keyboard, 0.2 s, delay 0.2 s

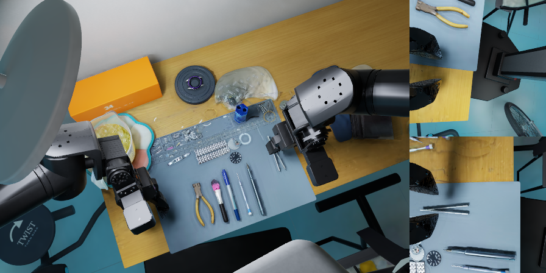R 197 913 225, 0 100 0, -94 0 -35, 31. L -121 902 46, 20 89 -40, -90 1 -44, 32. Camera 960, 0 96 27, 100 0 0

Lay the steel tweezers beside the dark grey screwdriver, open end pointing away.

R> a2 r2 s2
